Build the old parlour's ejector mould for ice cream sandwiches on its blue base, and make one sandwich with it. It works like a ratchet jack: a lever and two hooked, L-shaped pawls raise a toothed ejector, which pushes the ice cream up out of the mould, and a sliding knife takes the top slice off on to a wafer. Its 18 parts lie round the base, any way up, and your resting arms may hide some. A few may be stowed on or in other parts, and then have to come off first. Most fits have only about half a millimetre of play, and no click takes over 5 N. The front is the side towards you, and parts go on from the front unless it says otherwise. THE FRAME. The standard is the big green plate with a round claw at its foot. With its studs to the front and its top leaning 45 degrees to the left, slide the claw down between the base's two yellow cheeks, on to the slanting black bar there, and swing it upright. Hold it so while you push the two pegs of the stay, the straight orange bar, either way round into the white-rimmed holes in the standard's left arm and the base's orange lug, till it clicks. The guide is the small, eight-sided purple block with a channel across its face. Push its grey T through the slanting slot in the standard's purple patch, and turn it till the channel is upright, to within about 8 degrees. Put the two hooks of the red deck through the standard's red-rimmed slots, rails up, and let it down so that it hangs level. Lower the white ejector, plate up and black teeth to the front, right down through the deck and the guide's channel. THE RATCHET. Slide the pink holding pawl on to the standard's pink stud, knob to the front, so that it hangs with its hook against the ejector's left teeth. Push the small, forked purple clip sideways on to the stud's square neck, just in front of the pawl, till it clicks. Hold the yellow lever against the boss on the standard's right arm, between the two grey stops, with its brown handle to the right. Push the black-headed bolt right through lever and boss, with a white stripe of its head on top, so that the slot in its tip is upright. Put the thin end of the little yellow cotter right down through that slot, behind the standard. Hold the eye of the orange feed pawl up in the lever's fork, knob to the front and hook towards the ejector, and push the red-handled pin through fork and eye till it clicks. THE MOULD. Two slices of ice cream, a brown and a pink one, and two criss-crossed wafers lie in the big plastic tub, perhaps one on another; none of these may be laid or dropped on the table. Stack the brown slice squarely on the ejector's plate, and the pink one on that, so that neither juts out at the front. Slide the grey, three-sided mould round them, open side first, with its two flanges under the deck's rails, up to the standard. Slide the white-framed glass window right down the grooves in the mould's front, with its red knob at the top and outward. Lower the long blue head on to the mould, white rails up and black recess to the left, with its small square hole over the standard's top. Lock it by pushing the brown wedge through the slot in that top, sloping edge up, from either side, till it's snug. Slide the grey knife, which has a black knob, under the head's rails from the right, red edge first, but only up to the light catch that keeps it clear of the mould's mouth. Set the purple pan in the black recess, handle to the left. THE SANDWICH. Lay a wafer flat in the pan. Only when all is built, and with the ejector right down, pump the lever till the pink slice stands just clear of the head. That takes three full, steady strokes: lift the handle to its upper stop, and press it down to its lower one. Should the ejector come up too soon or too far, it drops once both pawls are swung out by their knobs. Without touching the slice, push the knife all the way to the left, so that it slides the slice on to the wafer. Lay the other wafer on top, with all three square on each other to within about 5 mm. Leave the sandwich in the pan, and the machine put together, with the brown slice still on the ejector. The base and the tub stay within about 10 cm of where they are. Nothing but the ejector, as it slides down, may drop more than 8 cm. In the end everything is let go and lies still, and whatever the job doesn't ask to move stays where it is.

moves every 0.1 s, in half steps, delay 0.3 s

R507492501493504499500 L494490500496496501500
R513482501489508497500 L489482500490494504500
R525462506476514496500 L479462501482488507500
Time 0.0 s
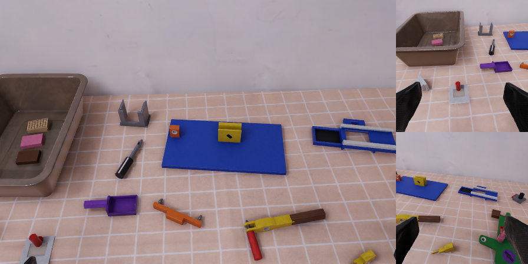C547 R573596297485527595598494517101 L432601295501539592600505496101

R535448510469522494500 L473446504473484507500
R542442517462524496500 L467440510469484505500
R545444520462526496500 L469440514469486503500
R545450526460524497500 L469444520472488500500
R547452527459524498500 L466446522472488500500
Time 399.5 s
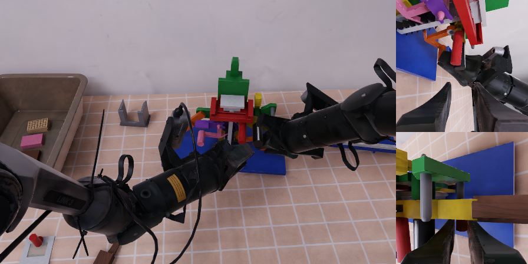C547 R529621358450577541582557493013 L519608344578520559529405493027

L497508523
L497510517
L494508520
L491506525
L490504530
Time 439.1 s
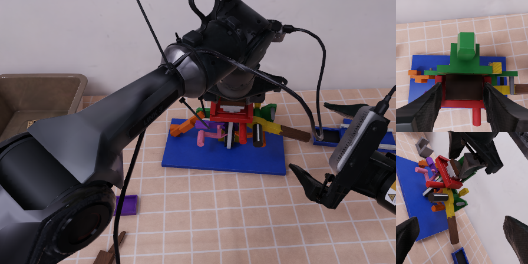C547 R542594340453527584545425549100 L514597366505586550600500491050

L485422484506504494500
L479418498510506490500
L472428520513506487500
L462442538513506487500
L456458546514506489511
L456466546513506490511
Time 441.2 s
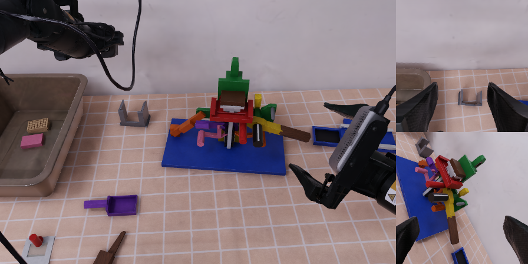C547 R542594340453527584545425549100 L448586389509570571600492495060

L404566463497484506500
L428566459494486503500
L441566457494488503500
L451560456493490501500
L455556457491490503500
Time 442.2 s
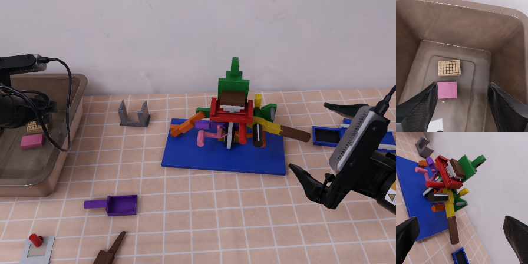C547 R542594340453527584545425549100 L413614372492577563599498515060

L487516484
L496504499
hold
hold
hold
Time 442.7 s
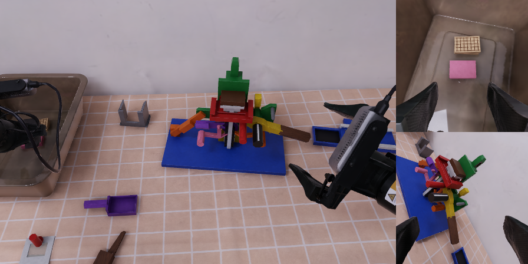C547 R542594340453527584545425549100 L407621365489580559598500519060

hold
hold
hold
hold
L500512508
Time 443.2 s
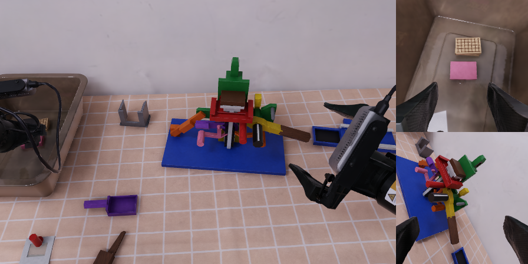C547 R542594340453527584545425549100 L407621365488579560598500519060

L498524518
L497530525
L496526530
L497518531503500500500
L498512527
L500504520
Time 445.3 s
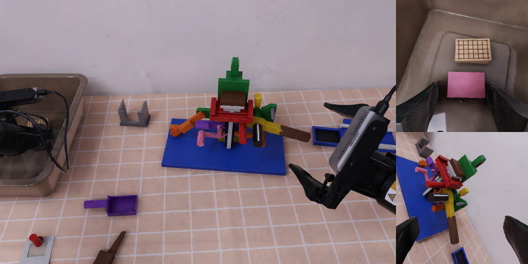C547 R542594340453527584545425549100 L405631371488580559598499520055

hold
hold
hold
hold
hold
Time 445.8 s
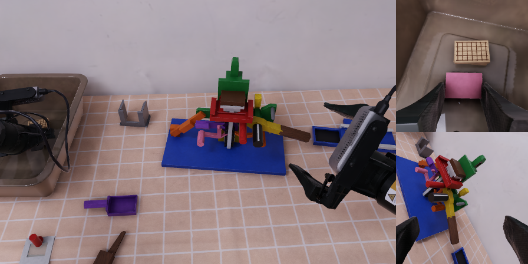C547 R542594340453527584545425549100 L405631372488579560598500521044

hold
hold
hold
L500490500
L503480500
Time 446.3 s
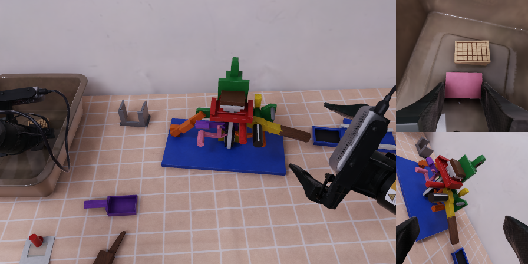C547 R542594340453527584545425549100 L405631372488579560598500521044

L508452503501500499500
L513428504501502499500
L528414511503506497500
L541414516503508497500
L558422519503510497500
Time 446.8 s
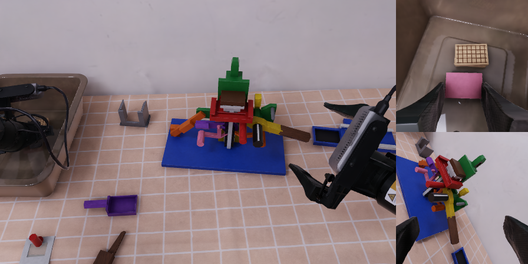C547 R542594340453527584545425549100 L406627372487579560598500521044

L566432519506510497500
L569438516504510499500
L565442515504510499500
L564442510506510497500
L562440509506510497500
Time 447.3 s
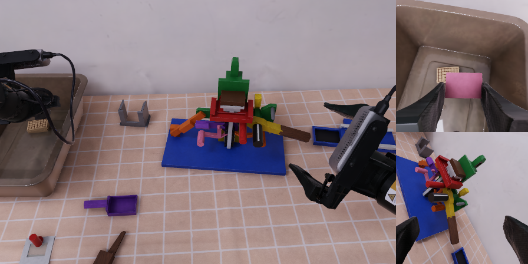C547 R542594340453527584545425549100 L415611377492576564599498514044

L576440509503510497500
L590440509501512496500
L616448504497516497500
L636456498494518497500
L650462490493516499500
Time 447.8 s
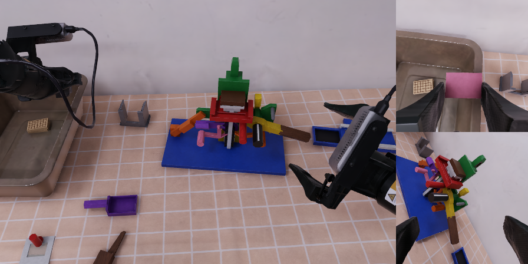C547 R542594340453527584545425549100 L430600381498573568600496507044

L656466484492516500500
L654472474490512501500
L650474467489510503500
L646474457491506503500
L642470450491504503500
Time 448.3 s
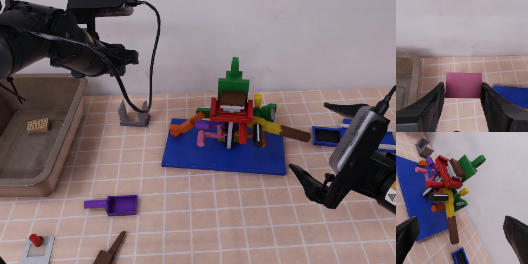C547 R542594340453527584545425549100 L460589381508574567600495494044

L628468444
L615468443497500503500
L591482447
L575494454497496506500
L560520464493494507500
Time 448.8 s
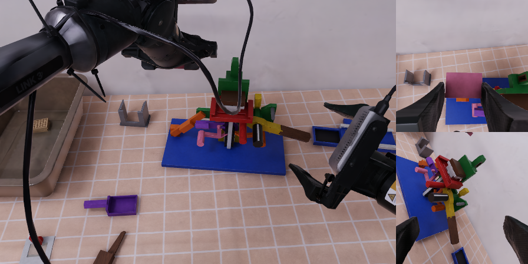C547 R542594340453527584545425549100 L493582373512576564599495487044

L548538469490494510500
L535550479491494511500
L528556486491494511500
L516556502494496508500
L508554511496496507500
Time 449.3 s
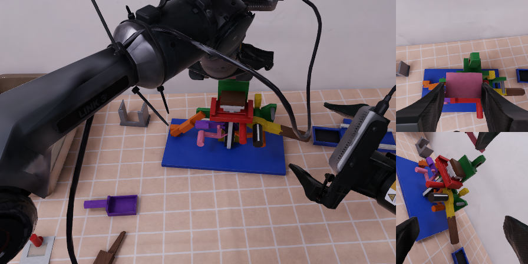C547 R542594340453527584545425549100 L510582364510577563599497488044

L501536513
L499516510
L497500506
L496494504
L496496504
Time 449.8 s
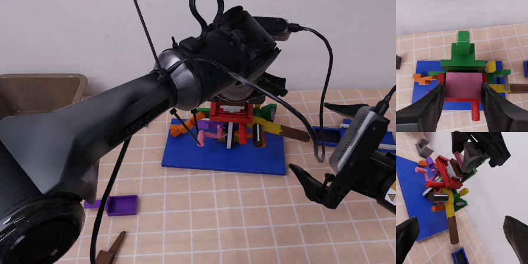C547 R542594340453527584545425549100 L514593364505580560599502490044

L496496504
L496496504
L497496503
L497498503
hold
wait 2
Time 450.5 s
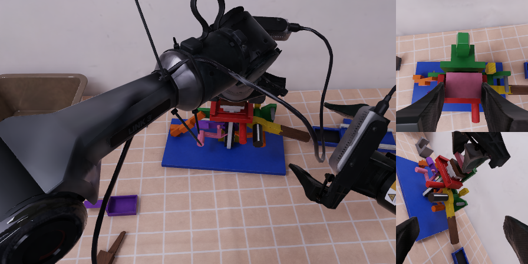C547 R542594340453527584545425549100 L514593364505579561599502490044

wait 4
L499502499501500499500
L497504497
L499508501503500497500
L500510506
L503508509
L503508509
L503508506
L501508504
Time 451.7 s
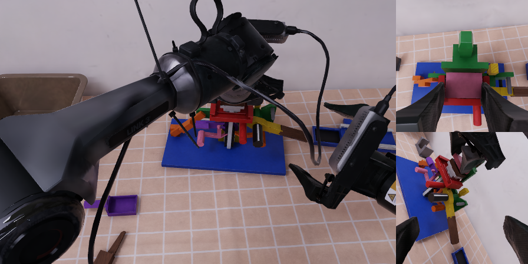C547 R542594340453527584545425549100 L513594365505579562599501490044

L503506503
L503504503
L503504503
L503504503
L503502500
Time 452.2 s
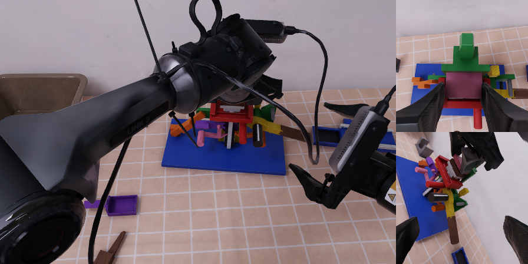C547 R542594340453527584545425549100 L513595366505578562600501490044

L501502501
hold
hold
hold
hold
L500500497500500500506
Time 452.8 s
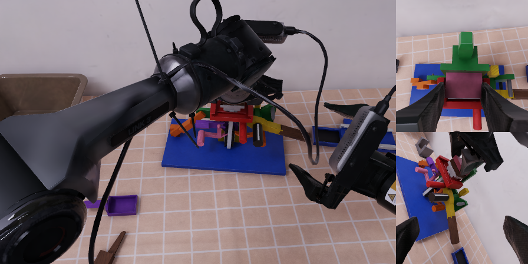C547 R542594340453527584545425549100 L513595366506578562600500490044

L500500497499500501506
hold
hold
L497494491
L497488489
L492466477500500500500
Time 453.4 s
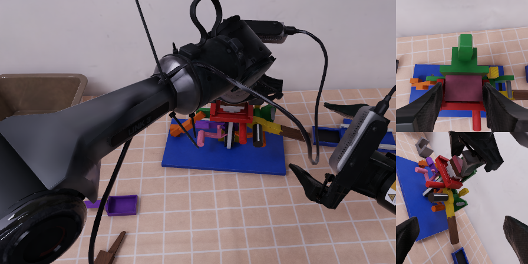C547 R542594340453527584545425549100 L514595366506578562600500490049

L487442467501502499500
L475430480507504496500
L465434496509506494500
L456454518510508493500
L446468542511506492500
L445484546510506493523
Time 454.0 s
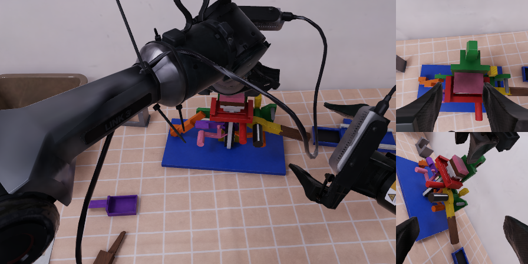C547 R542594340453527584545425549100 L511587364507577564599499490049

L449494542509506494523
L456510535506506497511
L460520531
L462532527500504500500
L460540525
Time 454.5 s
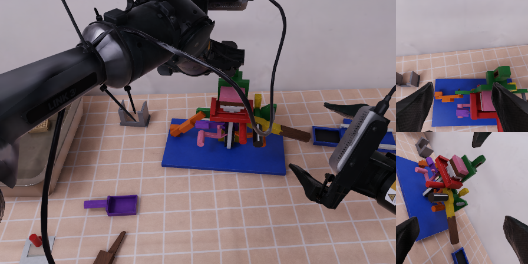C547 R542594340453527584545425549100 L499583372511572568599497487071

L456550524497502503500
L452560525
L466548517
L463550514496500501500
L457552514
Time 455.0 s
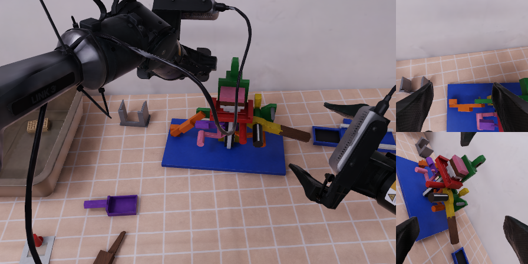C547 R542594340453527584545425549100 L489590378511572568599498486071

L449558517496500501500
L442562515
L441564514496498501500
L442560512
L448554510497498500500
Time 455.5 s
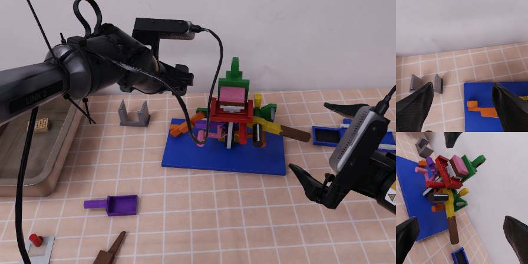C547 R542594340453527584545425549100 L479601381510574567599500486071

L455544505
L463536503
L473528501499500499500
L479524501
L483520500499498499500
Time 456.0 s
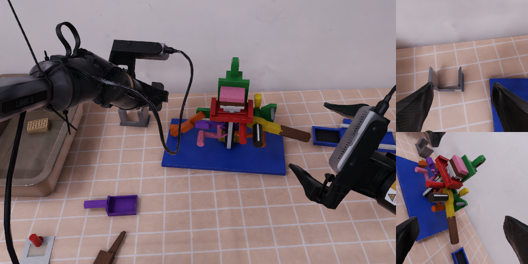C547 R542594340453527584545425549100 L466612383507576565599501488071

L486518500
L487516499
L487516499
L487516499
L487516499499498499500
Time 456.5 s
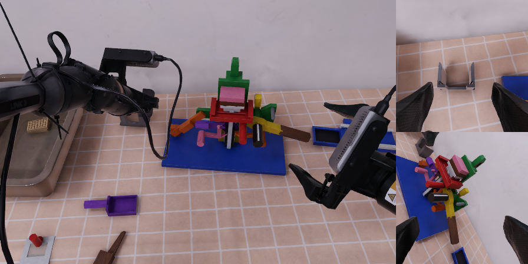C547 R542594340453527584545425549100 L462616383507576565599501488071

L492512500
L496508499
L499506499
L501504499
L501504499
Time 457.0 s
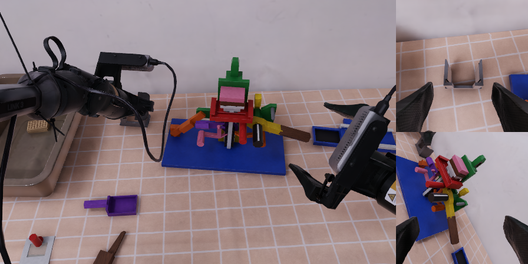C547 R542594340453527584545425549100 L459618383507576564599501489071

L501504499
L501504499
hold
hold
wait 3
L501512510
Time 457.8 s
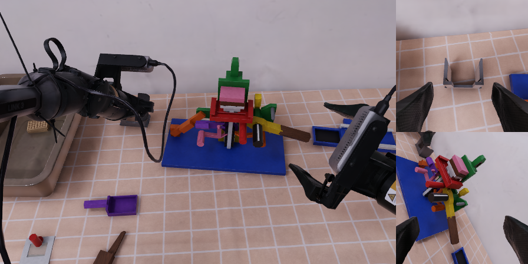C547 R542594340453527584545425549100 L459618383507576564599500489071

L501522521
L503528528
L503522531
L503514528
L503508525
L503500520
L504498518
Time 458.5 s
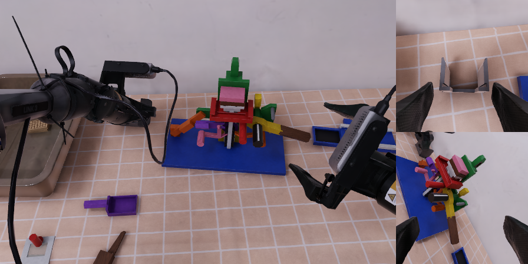C547 R542594340453527584545425549100 L460625386507578563599500489071

L504498518
L503502520
L503504520
L503500517
L501494513
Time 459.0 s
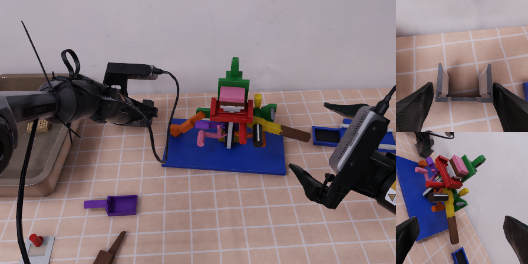C547 R542594340453527584545425549100 L460628388507577563599500489071

L501490510
L503488509
L503488509
L501488507503500500475
L501490507503502500475
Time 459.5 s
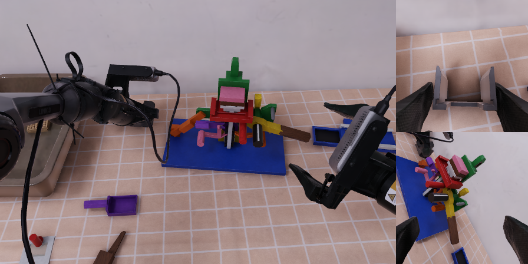C547 R542594340453527584545425549100 L460630390507578563599500489071

L501494504501502501487
L500496503501500501491
L500496503500500500491
L500496500500500500491
hold
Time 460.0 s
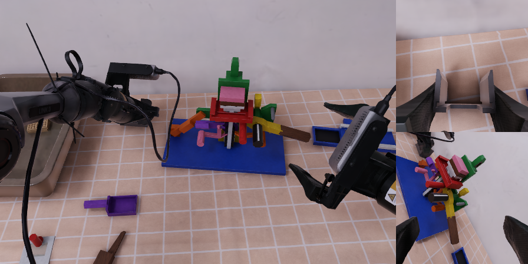C547 R542594340453527584545425549100 L460629391507577564599500488056

hold
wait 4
L500490500
L500478500
L509446497
L517414497504500499490
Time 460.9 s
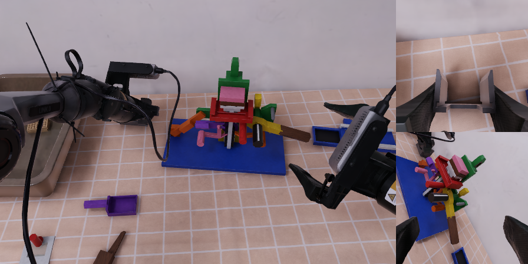C547 R542594340453527584545425549100 L460629391507577564599501488056

L541390488507502496490
L565378478510504493490
L595384457509506492490
L612390443509506492490
L612402431509504492490
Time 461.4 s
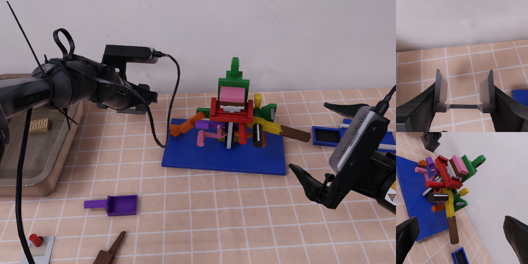C547 R542594340453527584545425549100 L462616390507576564599501489056

L607410426507502493490
L590426426504500493490
L575438428503500494490
L560448438503500494490
L548454444503498494490
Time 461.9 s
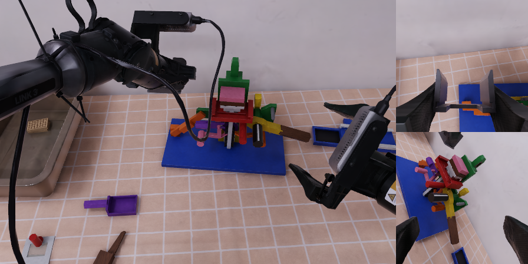C547 R542594340453527584545425549100 L484594378514571569599496485056

L543468447
L541480448
L544504448497498503490
L544522448496496504490
L543536449493496507490
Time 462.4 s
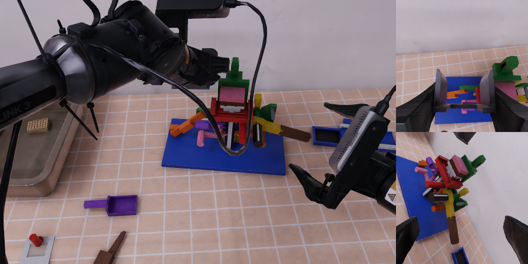C547 R542594340453527584545425549100 L496583367516569571599492485056

L541544451493496507490
L538554456493496510490
L536562459491494511490
L527564468493494513490
L521564476493496513490
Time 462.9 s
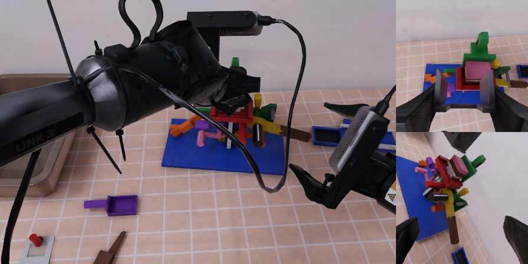C547 R542594340453527584545425549100 L506586356514571569599493487056

L516550499494496511490
L513540516496498510490
L507522516499498507490
L504510507
L500504503
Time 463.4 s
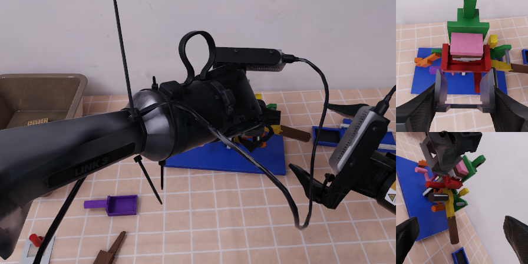C547 R542594340453527584545425549100 L511597352507575565599499490056

hold
L500504503
L499506501
L500504500
hold
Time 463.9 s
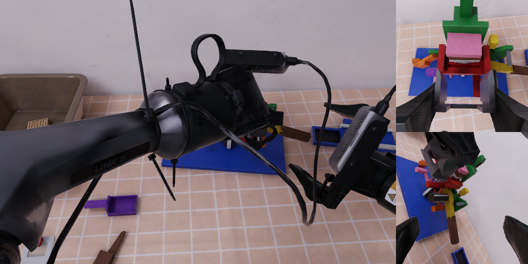C547 R542594340453527584545425549100 L512598353506576565600500490056

hold
hold
hold
hold
L503500500503502500490
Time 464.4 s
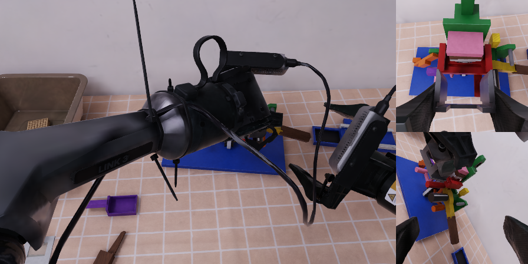C547 R542594340453527584545425549100 L512599353505576565600501491056

L503500503
L501502504
L504504504
L504504504
L506502506
